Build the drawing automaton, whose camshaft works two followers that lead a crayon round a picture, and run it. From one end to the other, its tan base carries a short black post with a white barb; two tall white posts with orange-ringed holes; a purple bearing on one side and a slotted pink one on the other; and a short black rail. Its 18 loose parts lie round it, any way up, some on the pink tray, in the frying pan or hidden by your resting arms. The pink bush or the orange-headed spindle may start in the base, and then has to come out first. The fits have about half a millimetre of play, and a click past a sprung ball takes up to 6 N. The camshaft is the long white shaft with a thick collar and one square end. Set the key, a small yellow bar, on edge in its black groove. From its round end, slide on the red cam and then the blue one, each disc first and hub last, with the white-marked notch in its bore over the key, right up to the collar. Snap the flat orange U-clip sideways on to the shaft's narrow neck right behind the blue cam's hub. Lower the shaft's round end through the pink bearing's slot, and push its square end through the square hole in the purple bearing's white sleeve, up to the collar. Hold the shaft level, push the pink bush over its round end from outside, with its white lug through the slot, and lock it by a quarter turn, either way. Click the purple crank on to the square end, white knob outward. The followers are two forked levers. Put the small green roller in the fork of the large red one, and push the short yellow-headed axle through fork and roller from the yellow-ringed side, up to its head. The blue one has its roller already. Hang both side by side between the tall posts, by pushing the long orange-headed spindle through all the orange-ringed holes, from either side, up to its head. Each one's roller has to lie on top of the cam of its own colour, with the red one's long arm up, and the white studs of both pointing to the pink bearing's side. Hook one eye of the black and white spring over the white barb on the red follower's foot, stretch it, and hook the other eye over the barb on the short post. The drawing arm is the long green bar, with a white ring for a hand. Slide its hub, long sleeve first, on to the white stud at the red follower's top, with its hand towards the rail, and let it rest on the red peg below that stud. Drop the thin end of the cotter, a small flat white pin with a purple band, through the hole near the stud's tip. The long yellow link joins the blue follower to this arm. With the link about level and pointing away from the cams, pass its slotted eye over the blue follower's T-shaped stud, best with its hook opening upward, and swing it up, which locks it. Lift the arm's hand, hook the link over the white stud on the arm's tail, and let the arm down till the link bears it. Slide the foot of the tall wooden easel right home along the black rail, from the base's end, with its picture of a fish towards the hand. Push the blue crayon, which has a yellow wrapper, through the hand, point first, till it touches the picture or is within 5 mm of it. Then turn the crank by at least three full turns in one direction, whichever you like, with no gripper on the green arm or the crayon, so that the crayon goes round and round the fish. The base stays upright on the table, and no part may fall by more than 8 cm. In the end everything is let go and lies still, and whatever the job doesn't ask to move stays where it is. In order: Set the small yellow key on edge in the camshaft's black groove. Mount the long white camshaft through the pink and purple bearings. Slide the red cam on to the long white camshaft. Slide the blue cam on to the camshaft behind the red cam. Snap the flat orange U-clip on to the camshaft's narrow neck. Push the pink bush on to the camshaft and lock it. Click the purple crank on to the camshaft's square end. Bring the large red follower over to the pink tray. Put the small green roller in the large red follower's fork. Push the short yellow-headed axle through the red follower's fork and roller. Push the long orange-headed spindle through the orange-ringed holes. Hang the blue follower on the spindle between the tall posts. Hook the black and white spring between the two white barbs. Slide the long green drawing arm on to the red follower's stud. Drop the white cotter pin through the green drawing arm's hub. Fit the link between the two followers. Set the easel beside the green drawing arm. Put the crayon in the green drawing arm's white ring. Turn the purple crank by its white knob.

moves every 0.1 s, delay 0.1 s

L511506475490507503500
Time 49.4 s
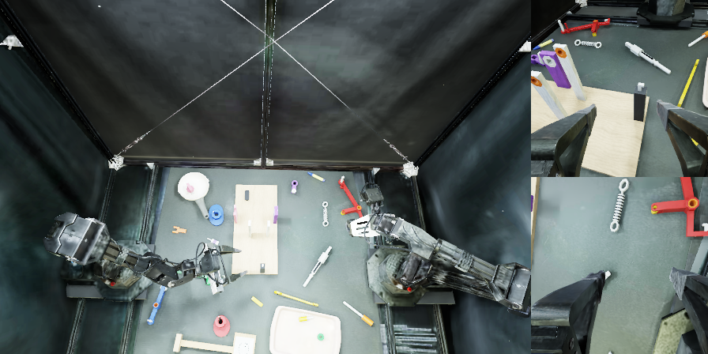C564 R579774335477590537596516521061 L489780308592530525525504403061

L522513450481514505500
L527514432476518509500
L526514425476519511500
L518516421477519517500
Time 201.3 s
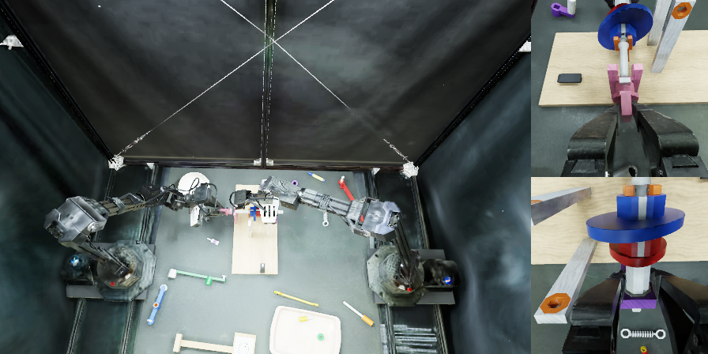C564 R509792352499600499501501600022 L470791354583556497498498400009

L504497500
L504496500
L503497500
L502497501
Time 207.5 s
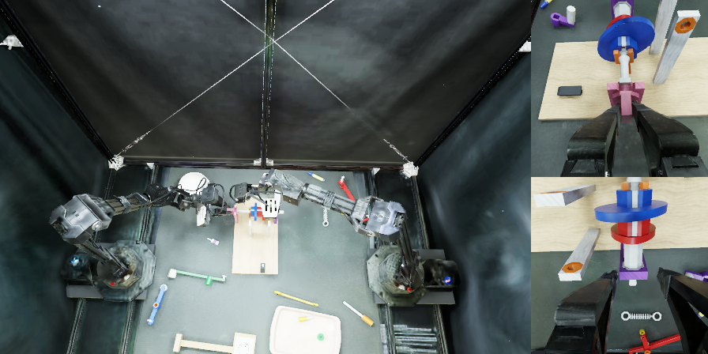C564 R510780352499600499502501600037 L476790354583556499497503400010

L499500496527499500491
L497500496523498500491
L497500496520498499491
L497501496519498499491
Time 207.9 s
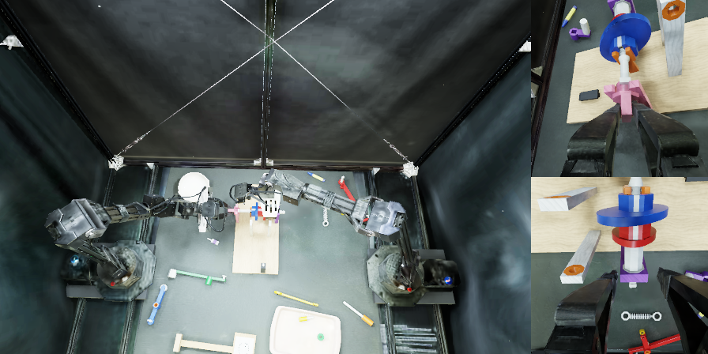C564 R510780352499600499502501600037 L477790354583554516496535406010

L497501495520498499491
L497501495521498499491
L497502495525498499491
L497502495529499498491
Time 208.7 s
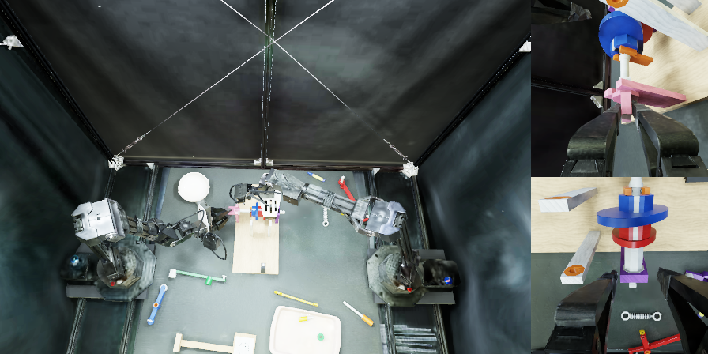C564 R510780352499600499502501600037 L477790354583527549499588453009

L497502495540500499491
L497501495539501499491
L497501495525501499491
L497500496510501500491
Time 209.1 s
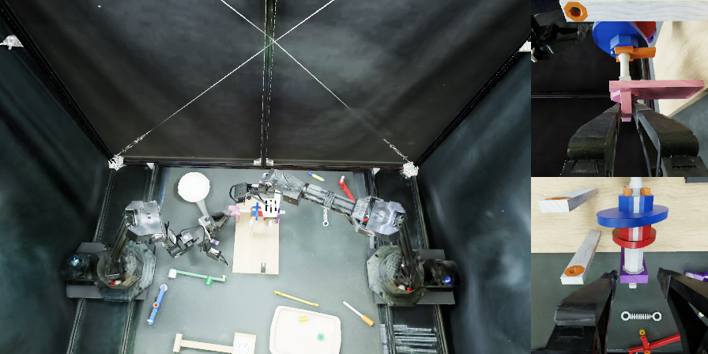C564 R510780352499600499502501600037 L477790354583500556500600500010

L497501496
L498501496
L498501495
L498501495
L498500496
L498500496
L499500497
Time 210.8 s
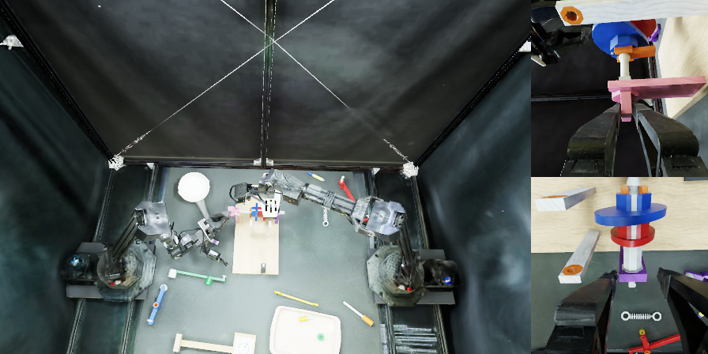C564 R510780353499600500505500600037 L477790353583497555500600505010

R520502534509543501500
R525508538509545501500
R526514538509546502500
R527518536509546502500
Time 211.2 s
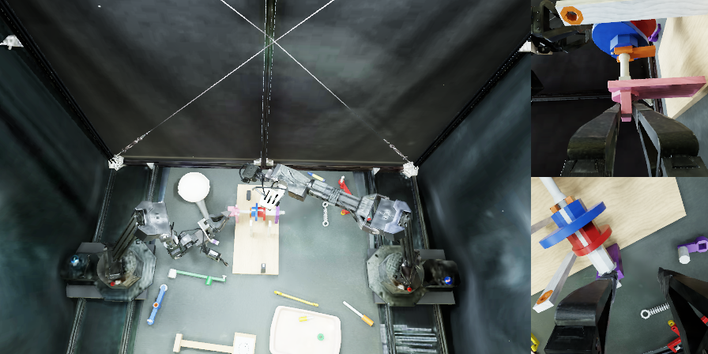C564 R515780362499599510553492585037 L477790353583497555500600505010

R527520535509545503500
R529521535509544504500
R530525535510544506500
R531529534510544507500
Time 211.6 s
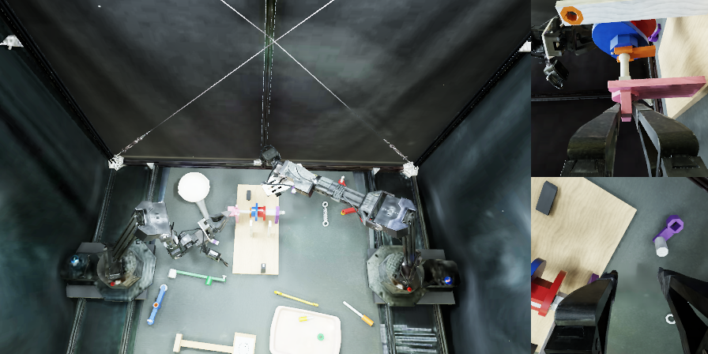C564 R522786374502598521590489542037 L477790353583497555500600505010

R532537531510544509500
R533542530510543509500
R523530520507527505500
R515517510503511501500
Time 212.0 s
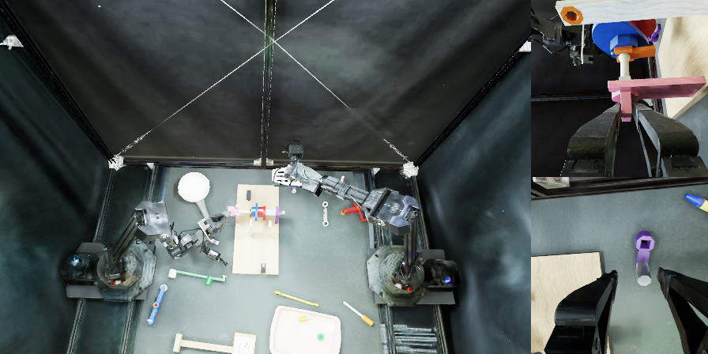C564 R531796385503595531599500489037 L477790353583497555500600505010

R509512502500502498500
R507511500499501497500
R507510499499501497500
R507510500
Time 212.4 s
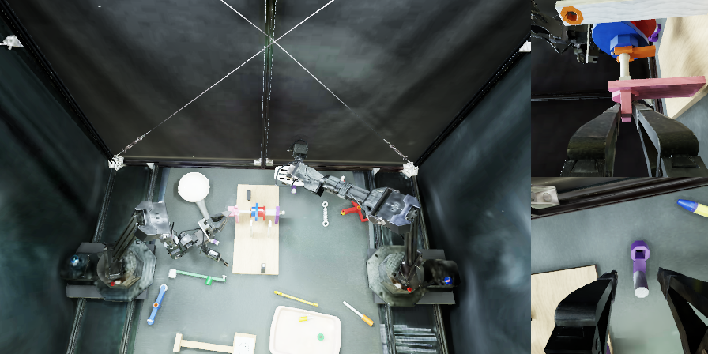C564 R532797386504594533599502484037 L477790353583497555500600505010

R506509499
R503508499
R502505499
R502504500
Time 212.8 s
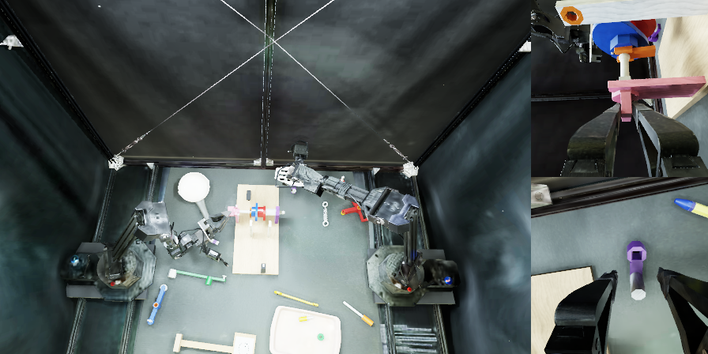C564 R533799386505594533599500484037 L477790353583497555500600505010

R502501500
hold
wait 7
R501512505
R502526510500500501500
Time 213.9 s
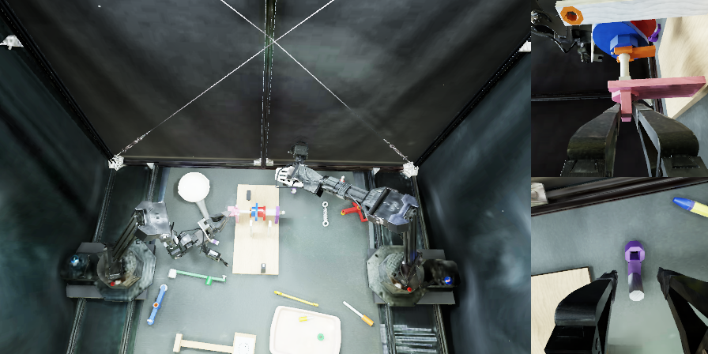C564 R534800386506594532599499484037 L477790353583497555500600505010

R502530512
R502526511
R500517508
R499511504
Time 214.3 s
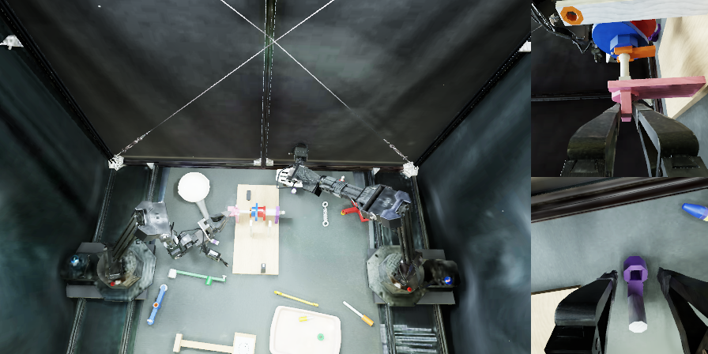C564 R535809389506595532599500483037 L477790353583497555500600505010

R498505502
R498502501
R498500502
hold
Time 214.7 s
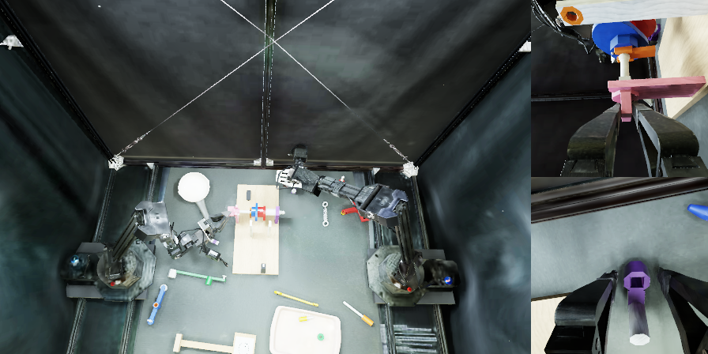C564 R535812390506595532599500483037 L477790353583497555500600505010

R499499502
R499499502
R499499502
R499498501
R498498500
R498498500
R499498501
R498498500
R498498501
R498499500
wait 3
R500500500500500500463
R500499501500500500463
R500488501500500500477
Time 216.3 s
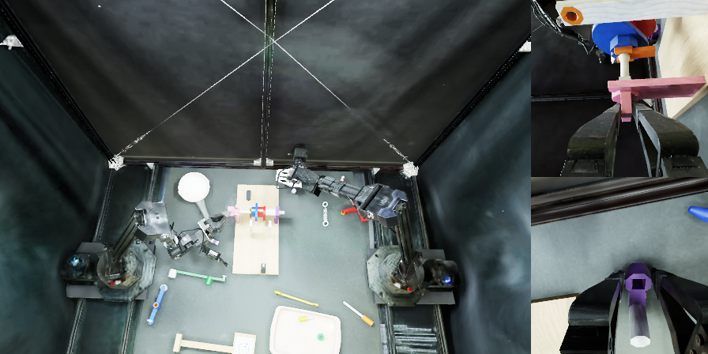C564 R535811390505595532599500483023 L476790353583497555500600505010

R501477500500500500479
R500468499500500500479
R499461500501500501479
R499471501
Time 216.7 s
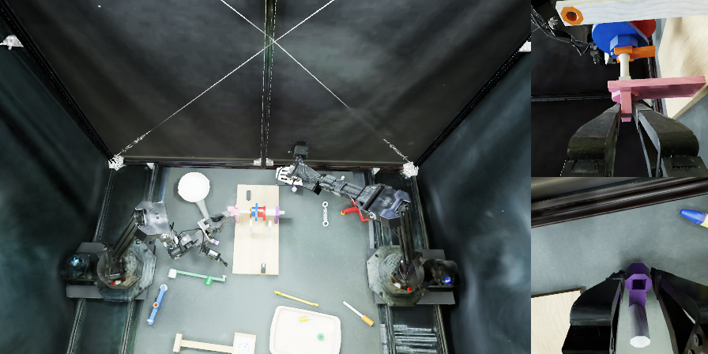C564 R535806390507595532599499483022 L476790353583497555500600505010

R499482501
R499491500
R499493500
R499492501
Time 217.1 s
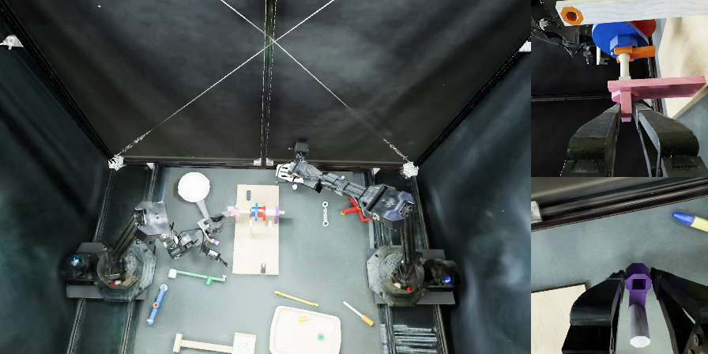C564 R535802390507595532598499483022 L476790353583497555500600505010

R498492500
R499494501
R500497500
hold
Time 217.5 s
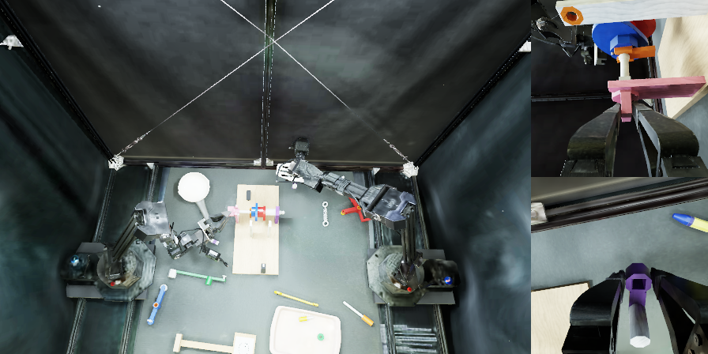C564 R535800390506594532599500483022 L476790353583498555500600505010

hold
hold
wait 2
R507497502506488503490
R513492505514476507490
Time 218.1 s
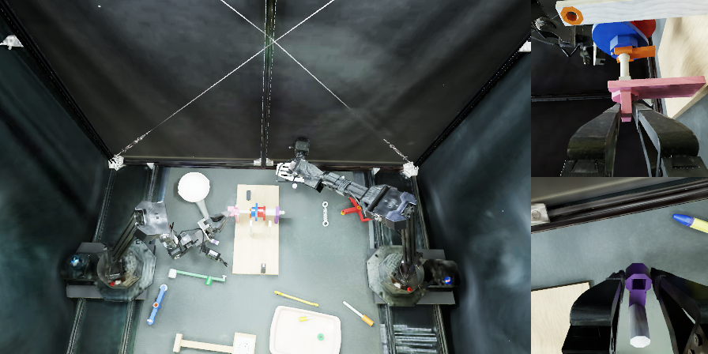C564 R535800390504594533599501485022 L476790353583498555499600505010

R514492506519469509490
R512496505520468509490
R505502501520468509490
R501505500519467509490
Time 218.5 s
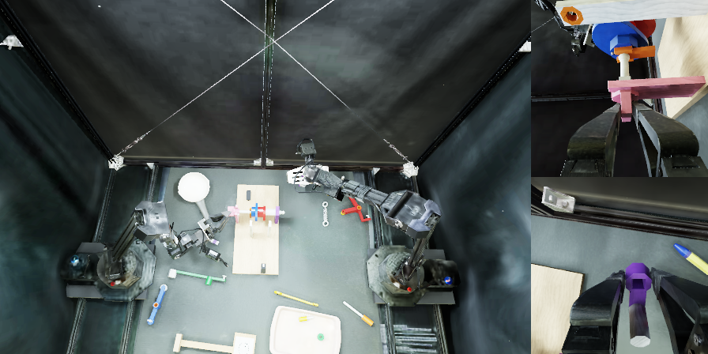C564 R538796392479584550597510523022 L476790353583498555499600505010

R493509492519465509490
R489509488519465510490
R485508472519464512490
R484505460517463515490
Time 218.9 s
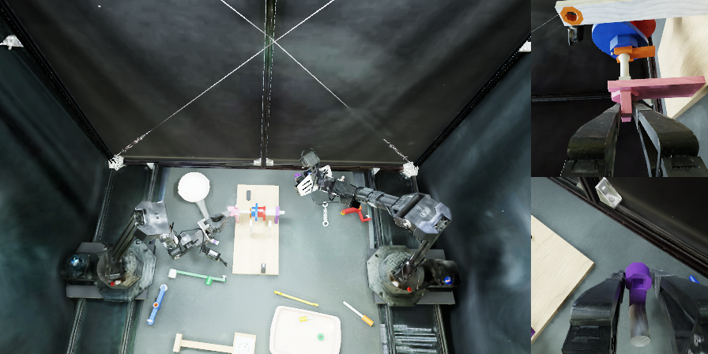C564 R535796389447566553576509565022 L476790353583498555499600505010

R486500446514464519490
R488497437513464521490
R489499434511467523490
R489500436509469525490
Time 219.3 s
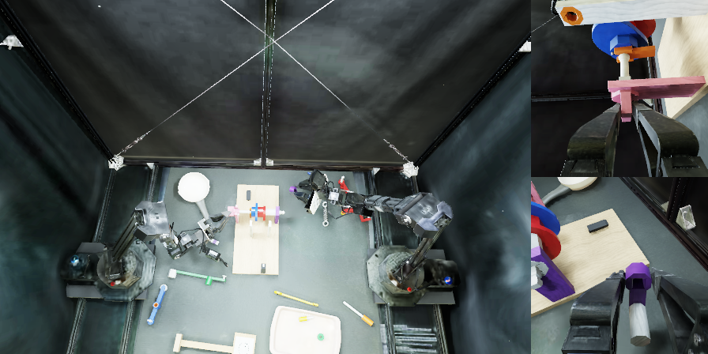C564 R529792372414539533537504593022 L476790353583498555499600505010

R488501444508473528490
R488501449507475530490
R495505468502486520490
R500506485498494509490
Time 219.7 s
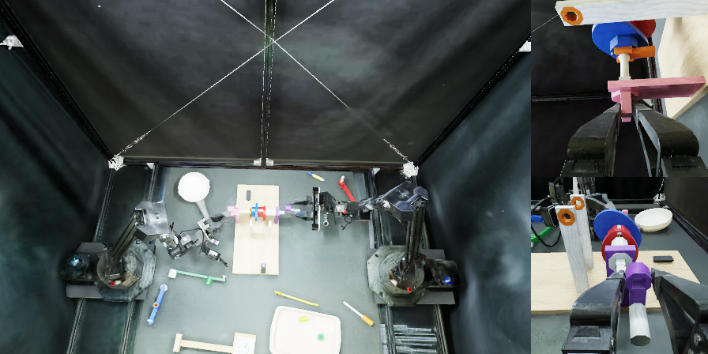C564 R524789354400505505505496600022 L476790353583498555499600505010

R500507494497498502490
R501509496
R501509496497500499490
R501510497497500499490
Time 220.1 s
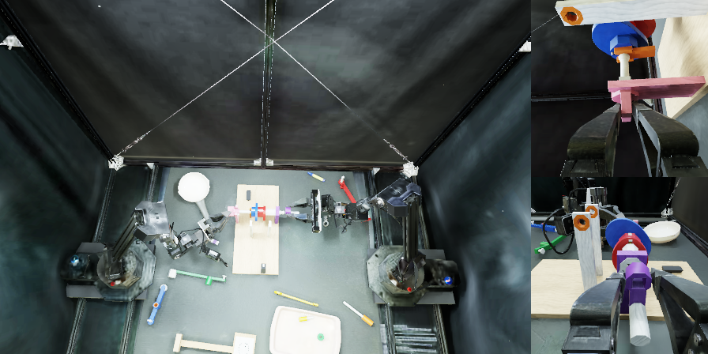C564 R524789352400499502502496600022 L476790353583498555499600505010

R501507497
R501505497
R501503498
R501503498
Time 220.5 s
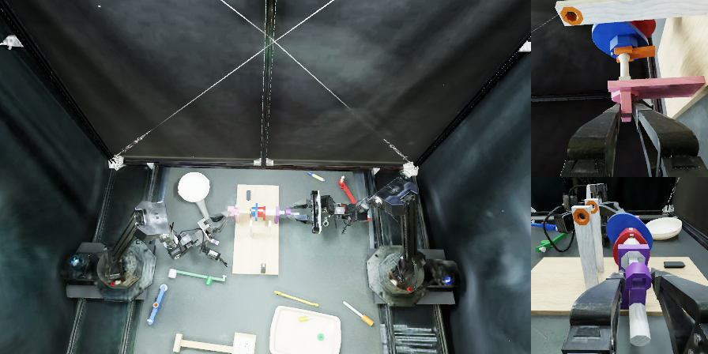C564 R524791352400500502502498600022 L476790353583498555499600505010

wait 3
R500500499
R499501498499500499490
R499499498
hold
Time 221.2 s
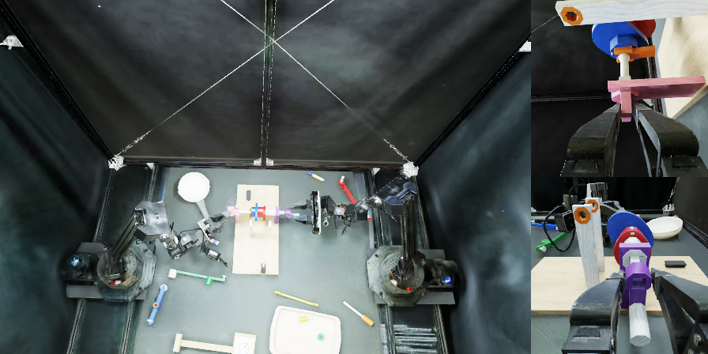C564 R524791352400500502502498600022 L476790353583498555499600505010

hold
R500498501
hold
R499498500
R499497501
R500498500
R500498501
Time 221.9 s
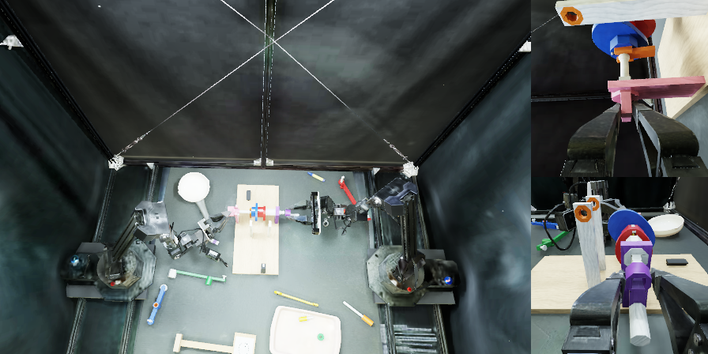C564 R524791351400501502502499600022 L476790353583498555499600505010

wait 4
R500500501
R500499502
hold
hold
hold
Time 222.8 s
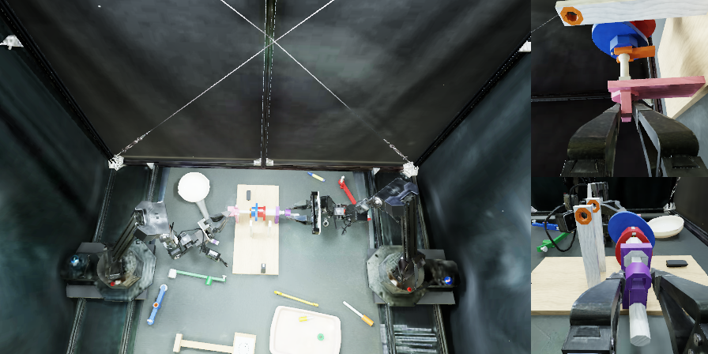C564 R524791351400501502502499600022 L476790353583498555499600505010

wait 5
R499500501
R498500500
R498499500
R498499500
R496500500
R495501500
R493501499
R492501497
R493502497
R495501498
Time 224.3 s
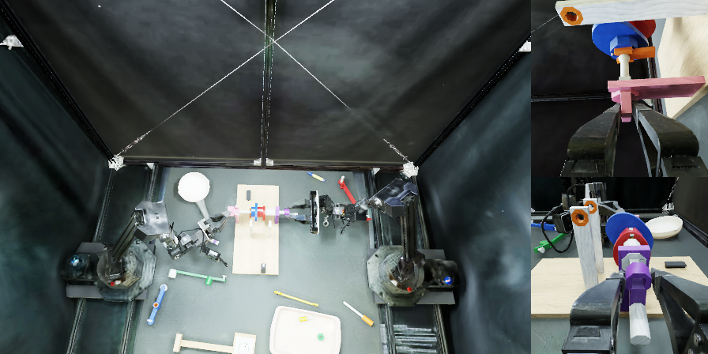C564 R523791352400501502502499600022 L476790353583498555499600505010

R496501499
R497501499
R497501499
R497501499
R498501500
R498501500
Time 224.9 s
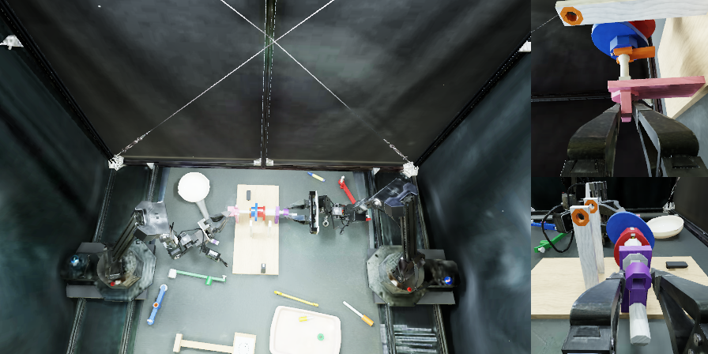C564 R522791352400501502502499600022 L476790353583498555499600505010

hold
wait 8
R496500500
R492500500
R489501499
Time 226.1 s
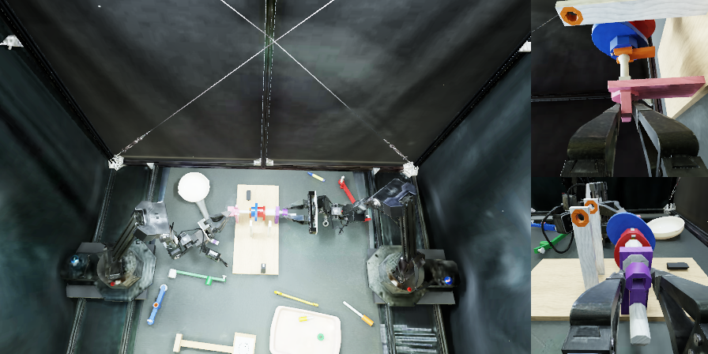C564 R521791352400500502502498600022 L476790353583498555499600505010

R488500500
R492500499
R495500500
R497501500
